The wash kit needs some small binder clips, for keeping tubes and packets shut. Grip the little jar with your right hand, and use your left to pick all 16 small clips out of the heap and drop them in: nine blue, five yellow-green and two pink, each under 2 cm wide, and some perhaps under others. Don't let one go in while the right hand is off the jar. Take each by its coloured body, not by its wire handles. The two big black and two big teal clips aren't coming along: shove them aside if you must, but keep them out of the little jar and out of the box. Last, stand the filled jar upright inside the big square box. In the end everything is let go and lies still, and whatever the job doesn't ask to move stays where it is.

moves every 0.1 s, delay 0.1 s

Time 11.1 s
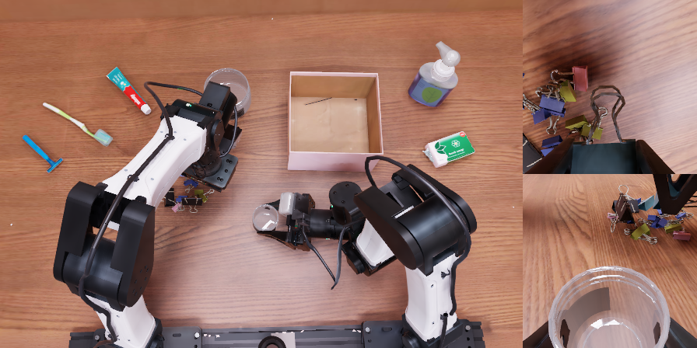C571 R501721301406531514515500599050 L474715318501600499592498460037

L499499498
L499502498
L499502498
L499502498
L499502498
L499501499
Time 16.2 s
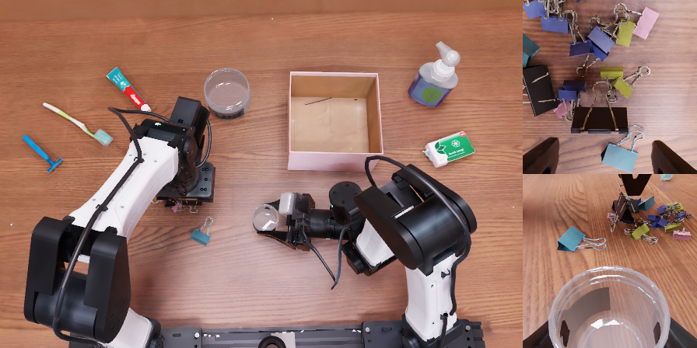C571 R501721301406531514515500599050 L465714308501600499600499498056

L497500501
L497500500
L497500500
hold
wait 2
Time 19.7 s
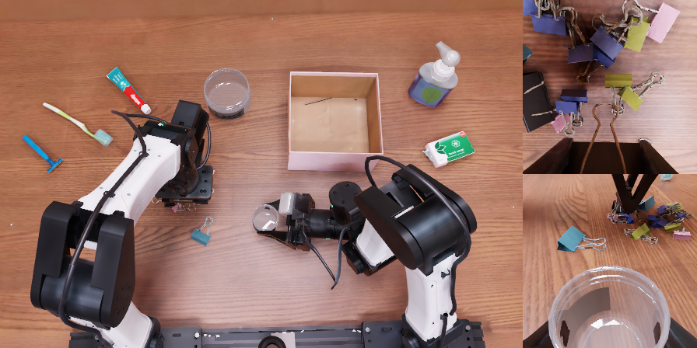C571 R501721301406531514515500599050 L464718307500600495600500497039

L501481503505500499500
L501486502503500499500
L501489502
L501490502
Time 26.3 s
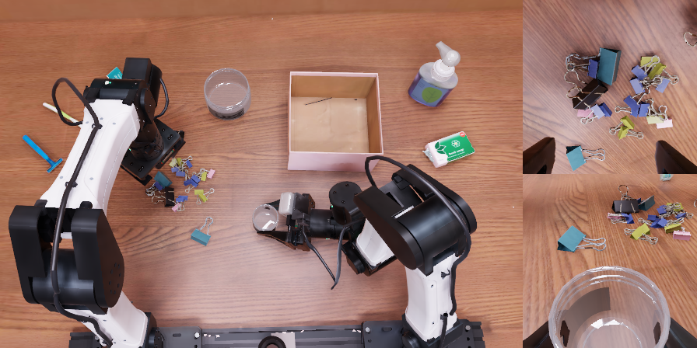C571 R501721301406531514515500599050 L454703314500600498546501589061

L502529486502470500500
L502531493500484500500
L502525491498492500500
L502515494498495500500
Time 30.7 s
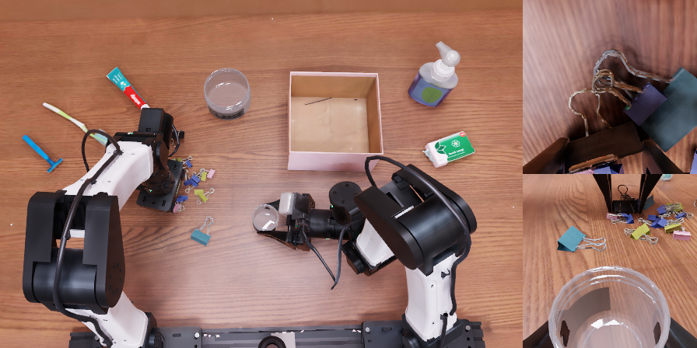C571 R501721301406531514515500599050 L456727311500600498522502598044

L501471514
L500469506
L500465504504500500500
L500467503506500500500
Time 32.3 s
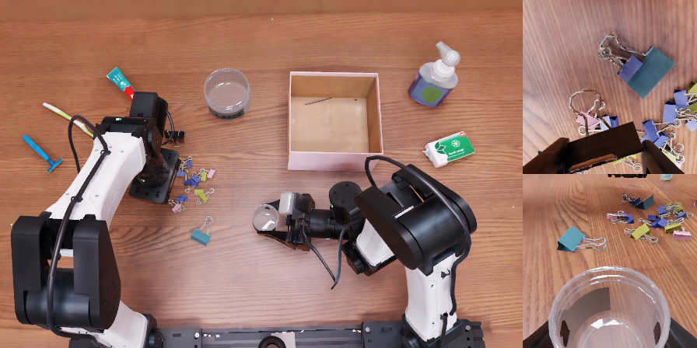C571 R501721301406531514515500599050 L456715311500600500522500598044

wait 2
L489500505
L479500511
L464502519
L452508522
L452525520496503500500
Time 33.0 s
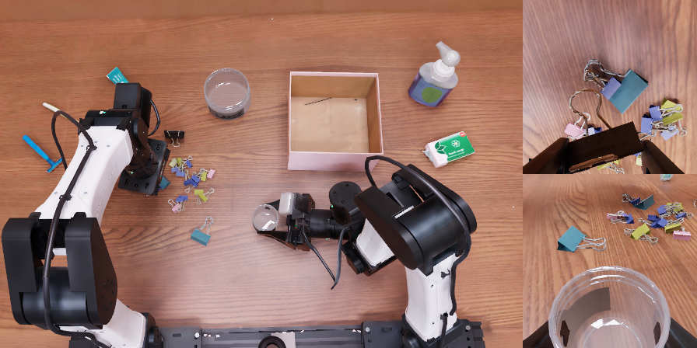C571 R501721301406531514515500599050 L447712317500600505518495598044

L456537516495505500500
L471543509495505500500
L483543504497505500500
L492532499497504500500
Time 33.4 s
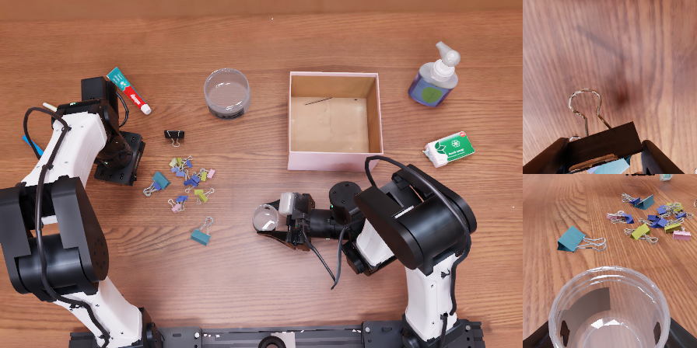C571 R501721301406531514515500599050 L436722323500600504519496598044

L496526492495504500500
L497522488494502499500
L496520488494502499500
L497519488494502499500
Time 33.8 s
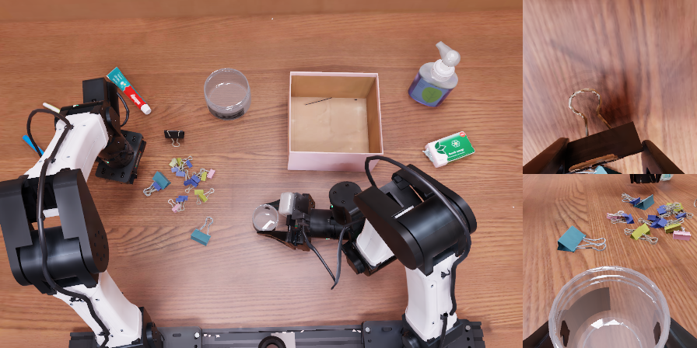C571 R501721301406531514515500599050 L436724324500600505521495598044

L497519488494501499500
L497519488494501499500
L497519488494501499500
L498515490495501500500
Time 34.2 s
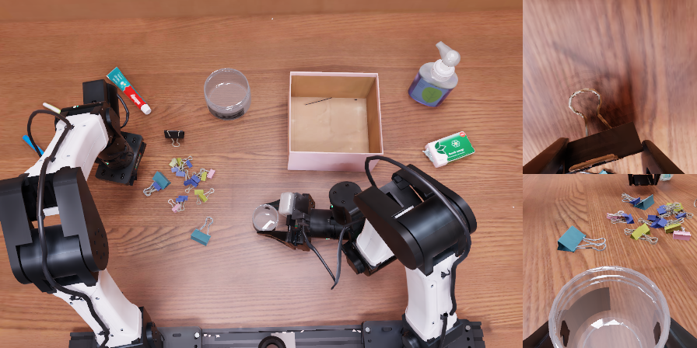C571 R501721301406531514515500599050 L436726322500600502521498598044

L498508495
L499502499
hold
hold
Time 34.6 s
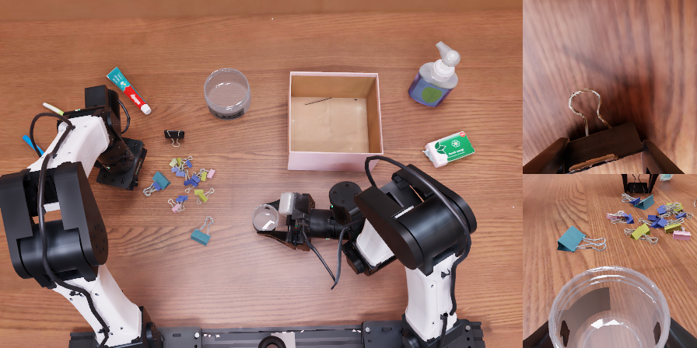C571 R501721301406531514515500599050 L436728321501600500522500598044

L499501500500500500517
L499501500500500500517
L499501499500500500510
hold
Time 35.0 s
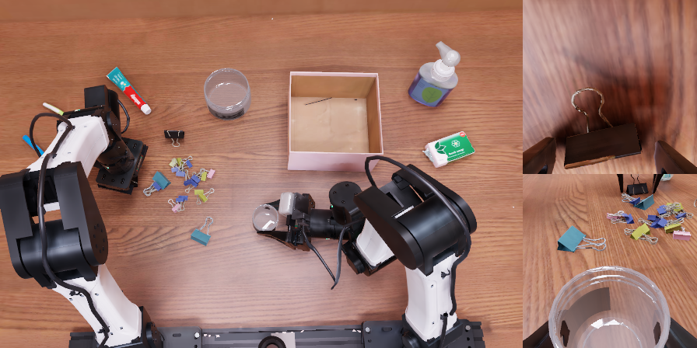C571 R501721301406531514515500599050 L435728321501600500522500598060

hold
hold
L499491507
L498483513
L497469515
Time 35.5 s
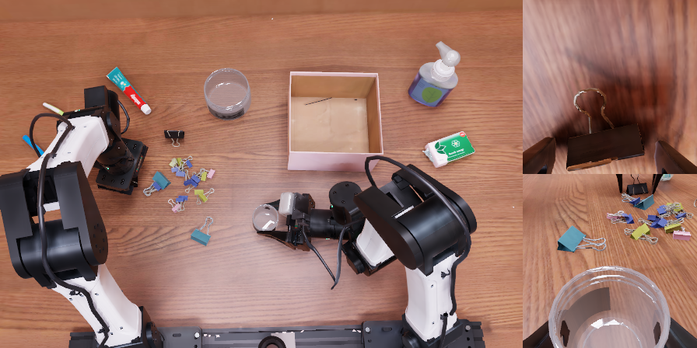C571 R501721301406531514515500599050 L435727321501600498522502597060

L497459514
L500465509503513501495
L502471508505525501495
L506472506506540500490
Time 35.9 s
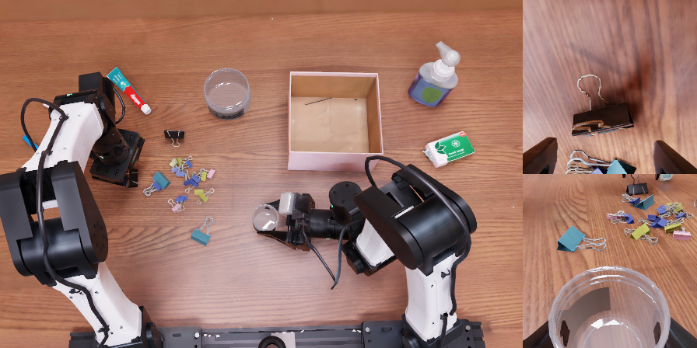C571 R501721301406531514515500599050 L435721322501600495530504595056

L508469505506550499490
L512466504507560499490
L516465504507567499490
L519464502507572499490
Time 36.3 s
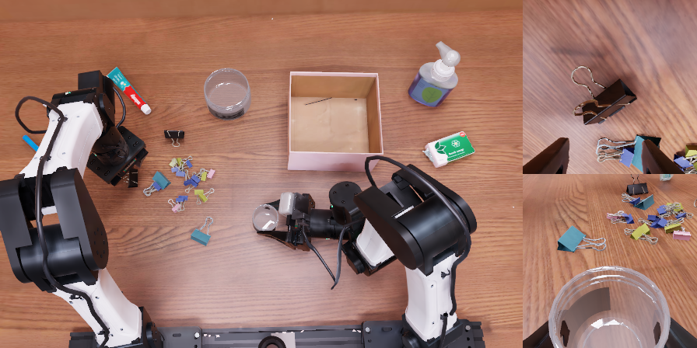C571 R501721301406531514515500599050 L436716320502600495579502561038

L519465500506574499490
L519467499506575499491
L520469498506574498495
L520473498505571498500
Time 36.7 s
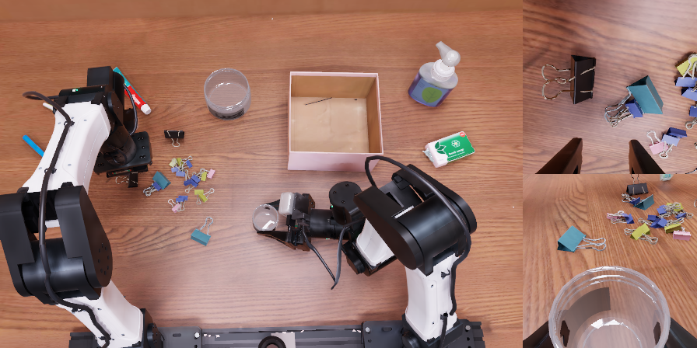C571 R501721301406531514515500599050 L438710319501600495600499502028

L520477497505568498500
L518482497504560498500
L515486496504554499500
L511505495503537499500
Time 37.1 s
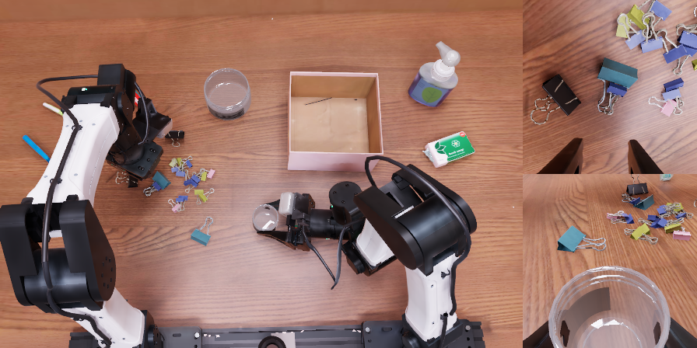C571 R501721301406531514515500599050 L442707320501600496583497444028

L508521497503523499500
L506523498502512499500
L506517498501507499500
L506509499500504499500
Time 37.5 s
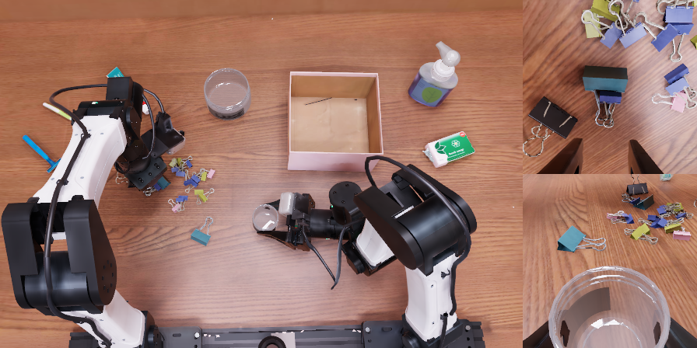C571 R501721301406531514515500599050 L442715319500600498572499430028

L507504500
L507501501
L507499501
L506499501
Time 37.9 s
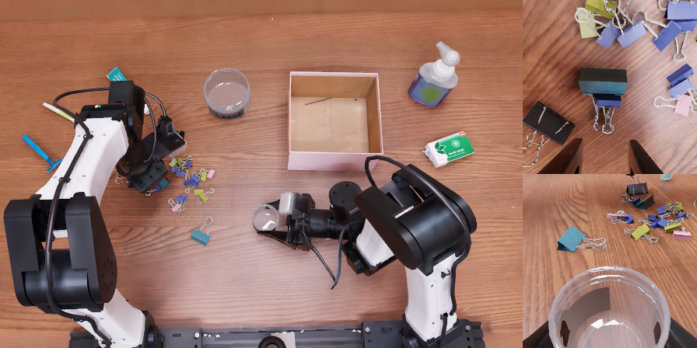C571 R501721301406531514515500599050 L442716319499600497571498430028

L506499501
L506499501
L504499501
L503499501
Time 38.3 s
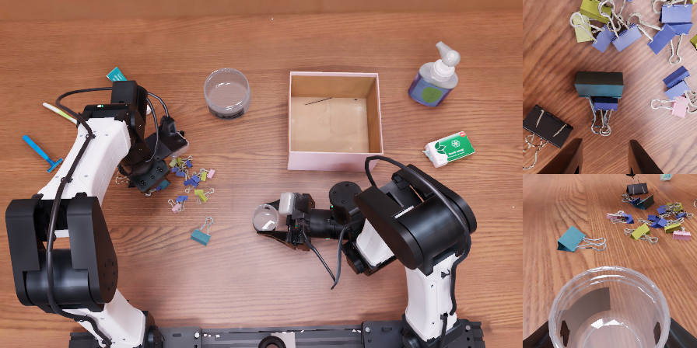C571 R501721301406531514515500599050 L443716319499600497570498429028

L502499501
L502499501
L502499501
hold
hold
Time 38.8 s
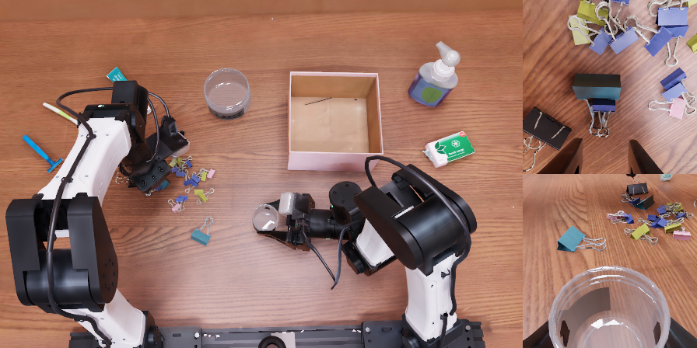C571 R501721301406531514515500599050 L443716319500600497570498429028

hold
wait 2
L499509503
L499519505501498500500
L499527501
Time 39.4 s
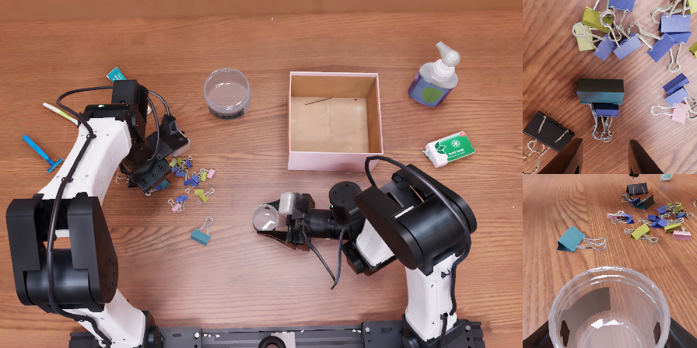C571 R501721301406531514515500599050 L443717322500600501570501429028

L500531493496499500500
L499526492496499500500
L499521493497499500500
L499514494
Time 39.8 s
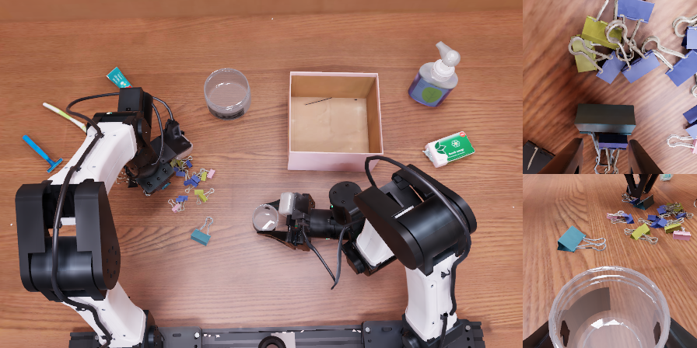C571 R501721301406531514515500599050 L443725322501600500570500429028

L499510494
L499507494
L499507494
L499506494498499500495
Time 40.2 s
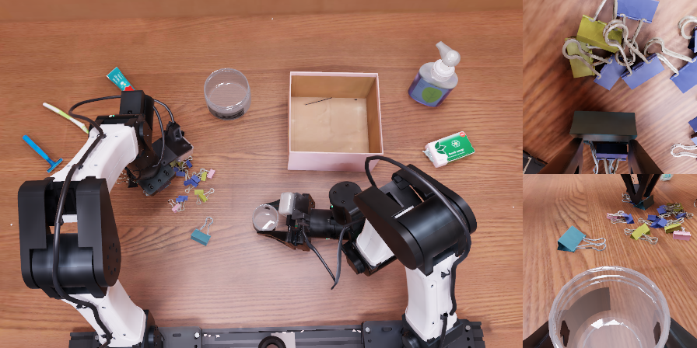C571 R501721301406531514515500599050 L443727322501600500570500429027

L499506495498499500495
L499505494497499500490
L499505495497499500490
L499504495498499500491
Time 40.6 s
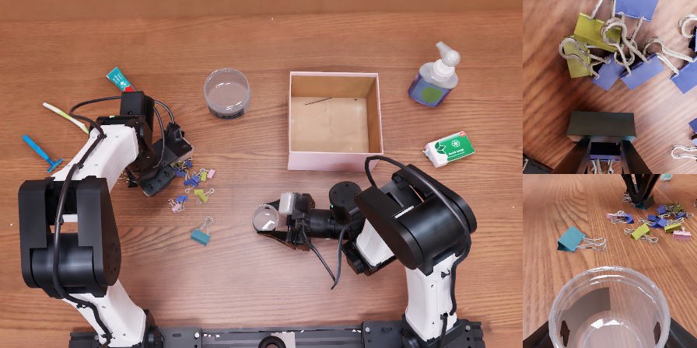C571 R501721301406531514515500599050 L443727321501600500570499429018

L499504496498499500493
L499504495498499500495
L499504496498499500495
L499497502498499500505
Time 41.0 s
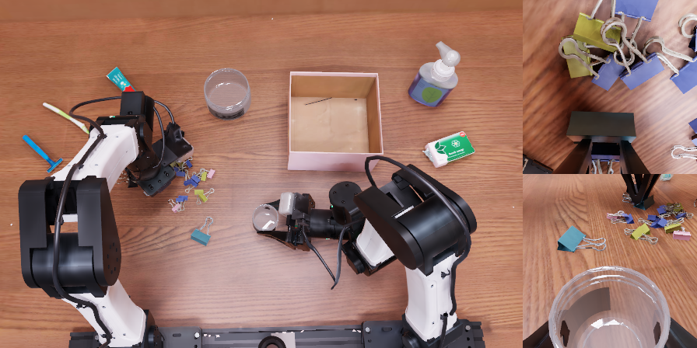C571 R501721301406531514515500599050 L443727321501600500570499429018

L499489508
L500481510
L501473512
L504466510505499500500
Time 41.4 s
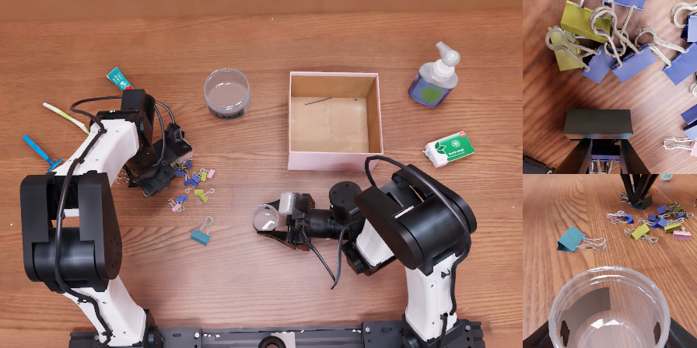C571 R501721301406531514515500599050 L443725319501600491570493429018

L507462508507499500500
L508464506509500500500
L508465508511500500500
L506471508510500500500
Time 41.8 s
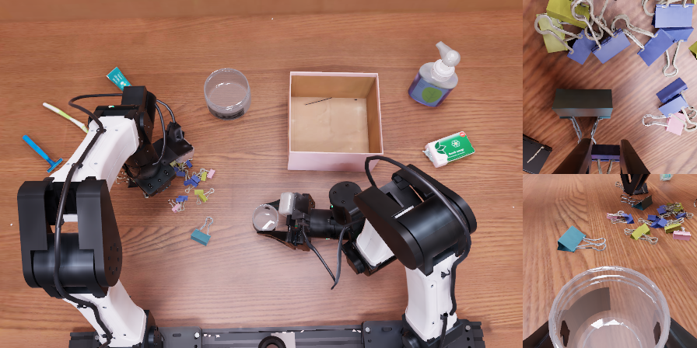C571 R501721301406531514515500599050 L445720318501600492571494429018

L504479506507500500500
L503483505505500500500
L502484505505500500500
L502484506506500500500
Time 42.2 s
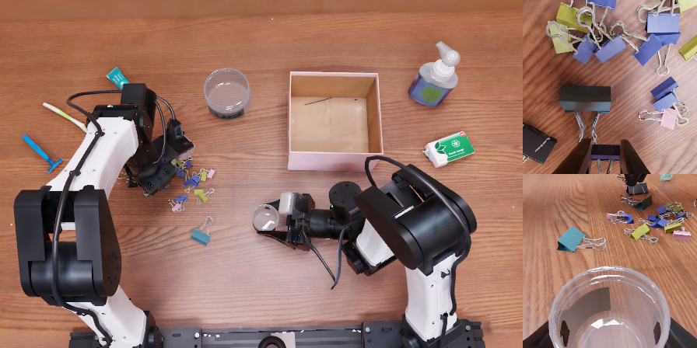C571 R501721301406531514515500599050 L445719318501600493571495430018

L502484507506500500500
L502486506505500500500
L502490505504500500500
L501494504
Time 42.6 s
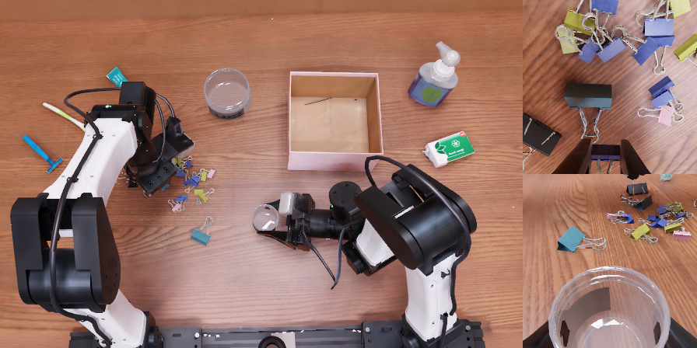C571 R501721301406531514515500599050 L446716319501600497571498429018

L500496504
L500497504
L500498503
L500498503
L500499502
